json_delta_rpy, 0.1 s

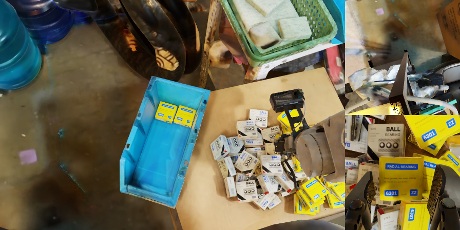R 391 -321 80, 38 -8 -92, -7 -100 6, 59. L 461 341 474, 54 -14 -83, -29 -96 -3, 121. Camera 186 27 1016, 34 -9 -94, -26 -96 0

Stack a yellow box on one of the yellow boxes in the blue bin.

{"right": {"position": {"x": -0.1, "y": -0.1, "z": -2.0}, "grip": 0.46}}
